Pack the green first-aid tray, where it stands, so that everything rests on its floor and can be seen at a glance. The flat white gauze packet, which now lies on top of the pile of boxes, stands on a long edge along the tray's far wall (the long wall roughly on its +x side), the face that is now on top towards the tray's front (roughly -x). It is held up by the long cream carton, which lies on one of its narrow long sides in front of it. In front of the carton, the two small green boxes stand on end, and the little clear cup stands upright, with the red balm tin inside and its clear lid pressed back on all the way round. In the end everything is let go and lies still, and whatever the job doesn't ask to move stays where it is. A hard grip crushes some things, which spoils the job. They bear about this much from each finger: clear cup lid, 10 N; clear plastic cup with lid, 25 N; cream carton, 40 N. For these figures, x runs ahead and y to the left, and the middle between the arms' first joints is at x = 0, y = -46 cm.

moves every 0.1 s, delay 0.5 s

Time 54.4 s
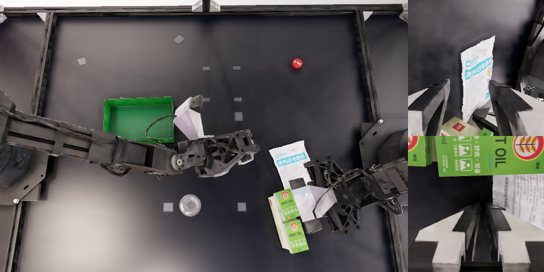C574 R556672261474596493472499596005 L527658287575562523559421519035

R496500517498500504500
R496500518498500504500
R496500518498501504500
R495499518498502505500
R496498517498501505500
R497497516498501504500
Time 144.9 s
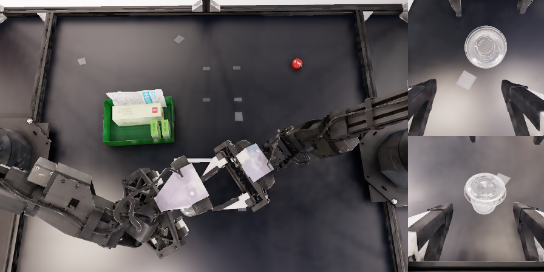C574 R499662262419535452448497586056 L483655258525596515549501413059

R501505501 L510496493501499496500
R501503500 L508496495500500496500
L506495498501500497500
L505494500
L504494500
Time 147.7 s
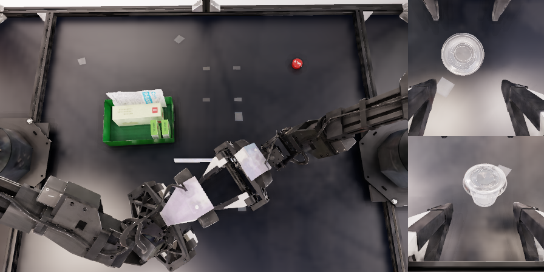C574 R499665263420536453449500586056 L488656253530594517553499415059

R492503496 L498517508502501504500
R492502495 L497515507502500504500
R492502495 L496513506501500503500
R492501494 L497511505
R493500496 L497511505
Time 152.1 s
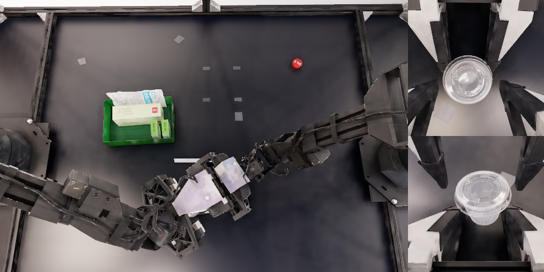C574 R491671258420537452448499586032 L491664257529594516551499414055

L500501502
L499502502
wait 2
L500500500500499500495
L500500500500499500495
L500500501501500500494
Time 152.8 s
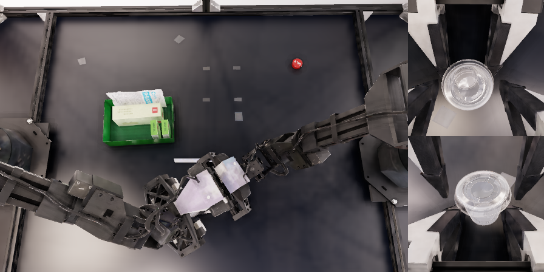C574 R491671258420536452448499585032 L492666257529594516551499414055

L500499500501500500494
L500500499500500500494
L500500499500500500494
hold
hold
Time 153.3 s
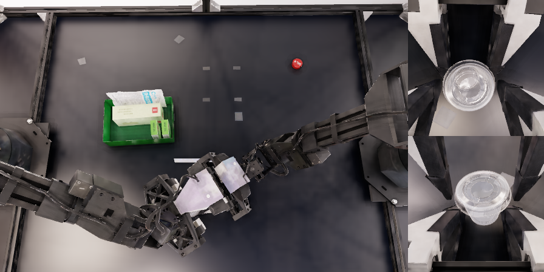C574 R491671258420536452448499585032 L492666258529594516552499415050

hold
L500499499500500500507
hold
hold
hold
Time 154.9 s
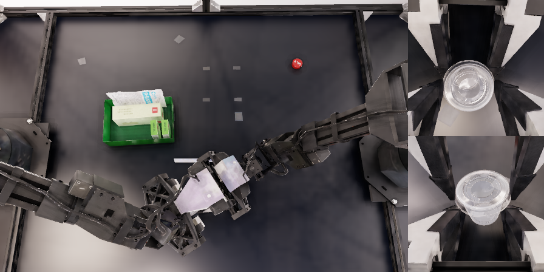C574 R490670258419536453449499586032 L491665258527595518553501415045

R505511500 L475488480
R502506501 L475491484
R501503502 L476492487
L480493488
L484494490
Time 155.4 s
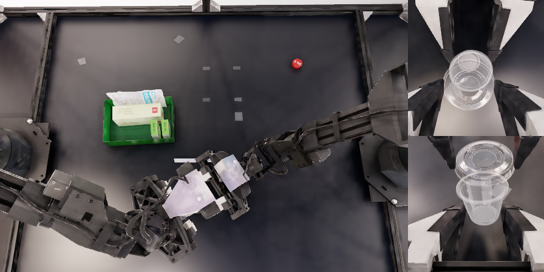C574 R490668258419534452448498586032 L486657255528594518553500415045

L489496494
L491496496
L492496496
L492496496
L491496495
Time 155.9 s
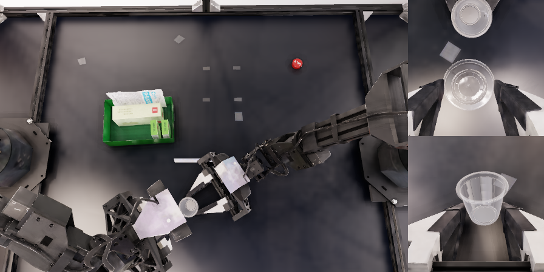C574 R491670258420536452449499586031 L476655249528594518553500415045

L492496496
L492496496
L494497497
L496497498
L498497500
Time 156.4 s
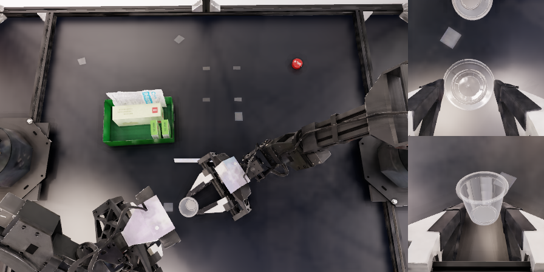C574 R491671258420536452449499586031 L473654246528594518553500415045

L498498500
L499498500
L499497500
hold
hold
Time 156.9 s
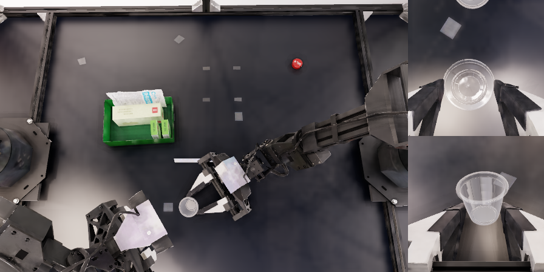C574 R491671258420536452449499586031 L470654245528594518553500415045

hold
hold
hold
R500500500500499500514
R500500500500500500513
R499500501500500500509
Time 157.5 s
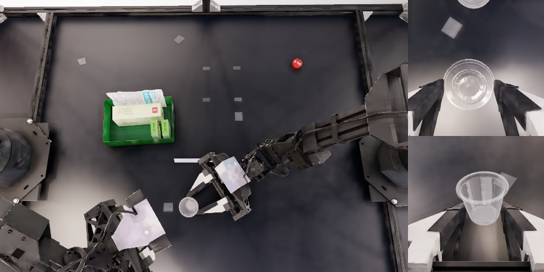C574 R491670258420536452449499586031 L470653245529594518553500415045

hold
hold
hold
R507496506
R514492510
R522479517501502501500
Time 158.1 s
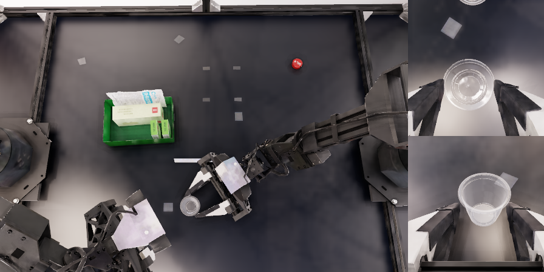C574 R491671257420536452448499585043 L470653245529594517553500415045

R526465521502503502500
R526468525507506501500
R525477529512510499500
R526487531516512498500
R526492534516513497500
R518496523510509497500
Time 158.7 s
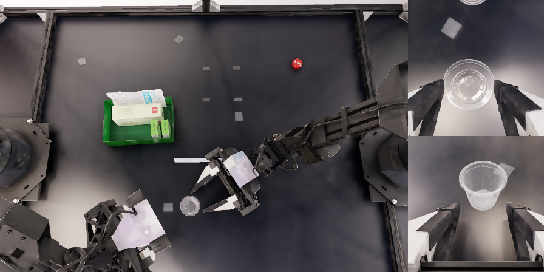C574 R496668261420537453449499586043 L470653245529594517553500415045

R518498524509510496500
R522498529512511496500
R519498525509509496500
R520499527508510495500
R523499531510511494500
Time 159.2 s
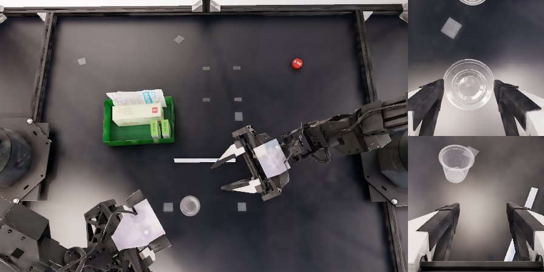C574 R507659274415545472461482590043 L470653245529594517553500415045

R521500527509510494500
R523501529507511493500
R525501531506512492500
R525501531505511492500
R525503531504511491500
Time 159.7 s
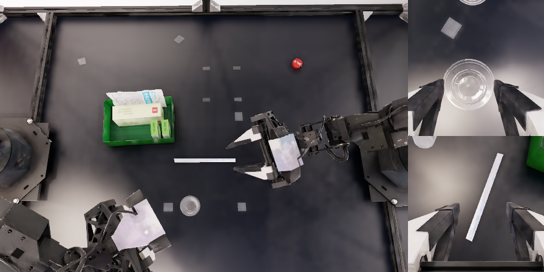C574 R515658285416553491471469591043 L470653245529594517553500415045

R526502533503512490500
R526503532502512490500
R528504532499513490500
R528504532497514491500
R527504531497513491500
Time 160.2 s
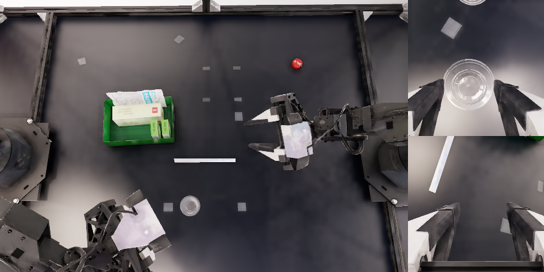C574 R524657298422561511481460590043 L470653245529594517553500415045

R527504531495513491500
R527504531493514491500
R523503529494512493500
R521501530493512495500
R521500532491513496500
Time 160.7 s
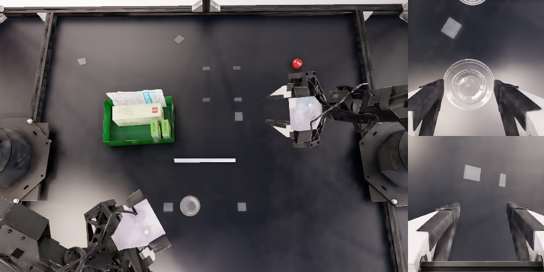C574 R536657312434571525492460591043 L470653245529594517553500415045

R518500528490513498500
R518501528488513499500
R519503528487512500500
R517503526489511501500
R514503523490510502500
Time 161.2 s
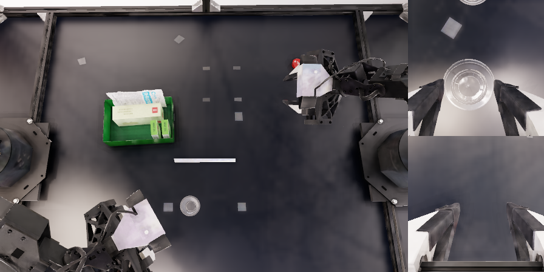C574 R548659325448580529504468595043 L470653245529594517553500415045

R511503519490508503500
R509503517491507503500
R508503514492506502500
R506502511494504502500
R503501508496502502500
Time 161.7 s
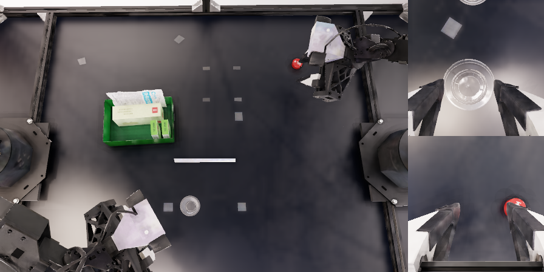C574 R557660337453585525521483596043 L470653245529594517553500415045

R502501507497502502500
R502501507496502502500
R502501507496502502500
R502502508496503502500
R502502507496502502500
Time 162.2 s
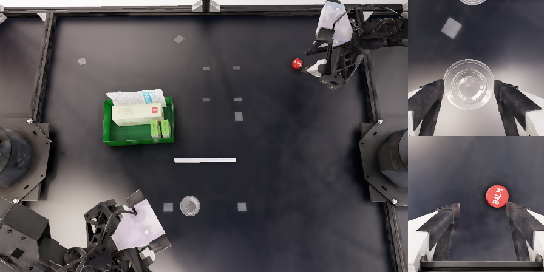C574 R562661343453586521530493595043 L470653245529594517553500415045

R500500505497501502500
R499500503
R498500501
R498500501
R498500501
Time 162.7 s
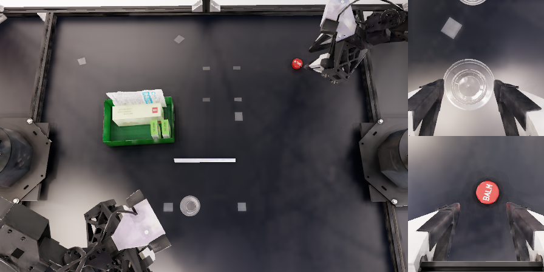C574 R564661345452585519534498594043 L470653245529594517553500415045

R497500501
hold
hold
hold
hold
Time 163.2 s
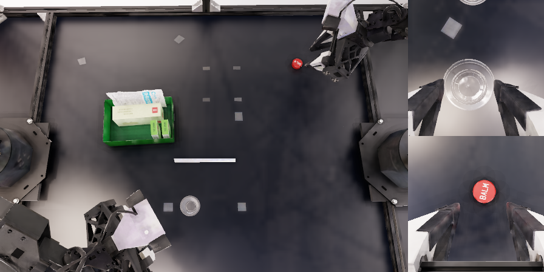C574 R564662346451585518534500594043 L470653245529594517553500415045

R497508502
R494514503
R493516503
R493514502
R493511501
R494509500
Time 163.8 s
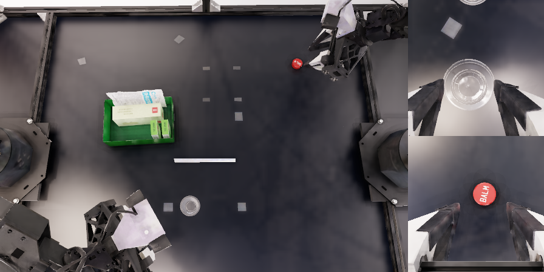C574 R564662346450585518534501594043 L470653245529594517553500415045

R494508500
R495508500
R495507500
R495506500
R496503499
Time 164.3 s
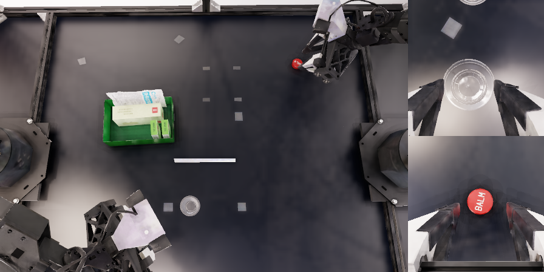C574 R562668348451585518535501594043 L470653245529594517553500415045

R497502498
R498501498
R498500498
R498500497
R498500497
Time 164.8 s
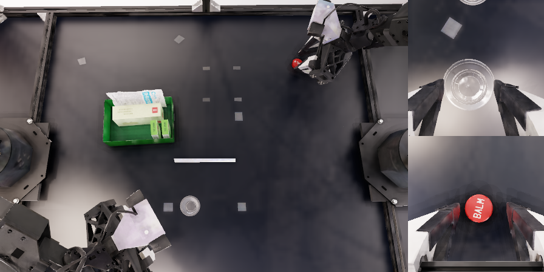C574 R561671349450585518535501594043 L470653245529594517553500415045

R498500498
hold
hold
R500500499500500499460
R500500499500500499460
R501500500500500500472
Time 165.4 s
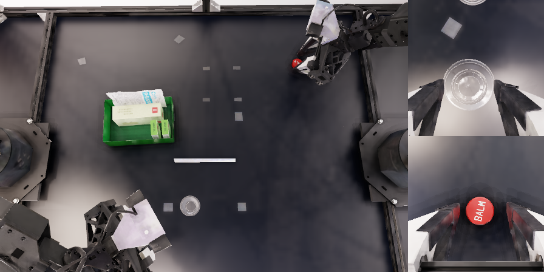C574 R560671349450585518535501594043 L470653245529594517553500415045

R500499500500500500476
R500499500500500500476
R500499500500501500476
hold
hold
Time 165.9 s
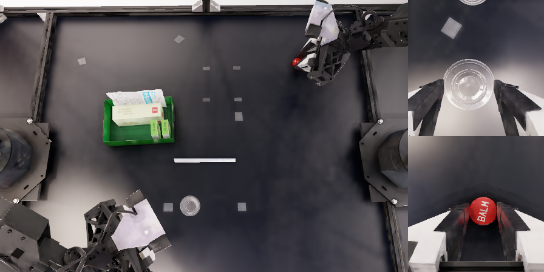C574 R560672349451585518535500594025 L470653245529594517553500415045

hold
hold
hold
hold
hold
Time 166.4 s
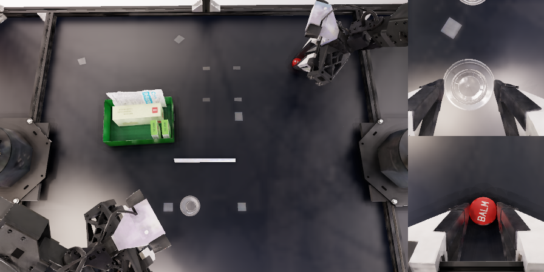C574 R560672349451585518535500594025 L470653245529594517553500415045

R500493499
R500486498500499500490
R491483487500495500490
R482482477500492500490
R481486477501492500490
R480491474501491500490
R480495471500491499490
R477496467500490499490
R484499474500492499490
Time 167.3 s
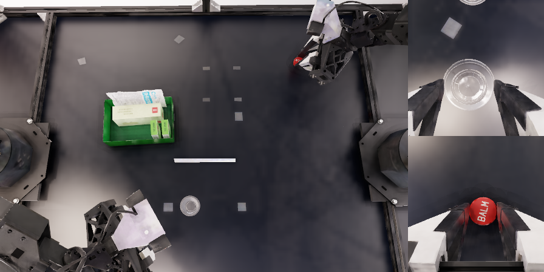C574 R558667346451585517534501594025 L470653245529594517553500415045

R484499475500493500490
R482498473500493500490
R477497468500491499490
R484499475500492499490
R483497477500492500490
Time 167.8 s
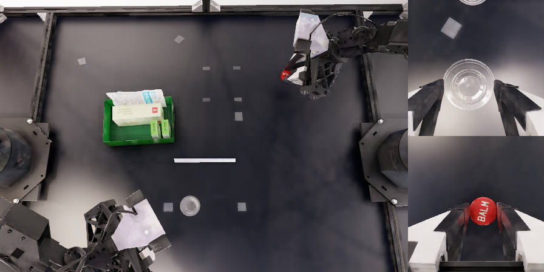C574 R548662334449585510520500598025 L470653245529594517553500415045

R479495477501493500490
R474494470501491500490
R479494478501492501490
R480495479501492501490
R478496478501493500490
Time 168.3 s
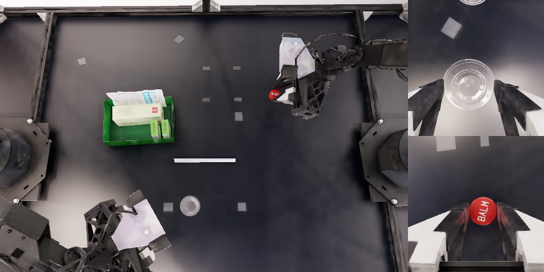C574 R541662321449586504509501600025 L470653245529594517553500415045

R473496470500491500490
R479498477500492500490
R479498478501493500490
R477497476501492500490
R473496469501490500490
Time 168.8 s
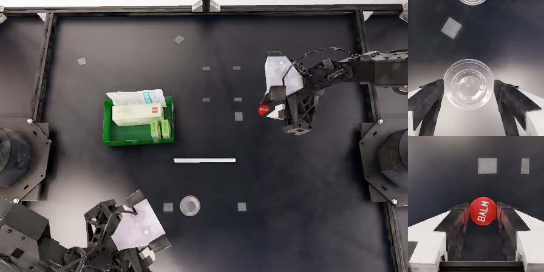C574 R532660310448586498498501600025 L470653245529594517553500415045

R479497477500493500490
R479497478500493500490
R477496476500492500490
R473496469501490500490
R479497476500493500490
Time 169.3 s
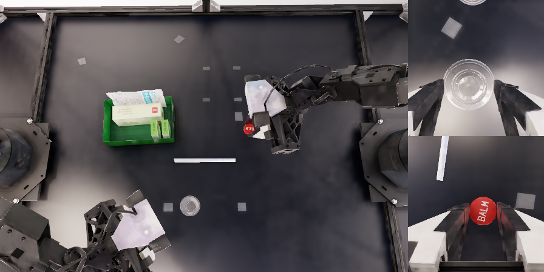C574 R523658298449586492485500599025 L470653245529594517553500415045

R479497477500493500490
R476495475500493501490
R473495470500491501490
R479497475501492500490
R479496477501493500490
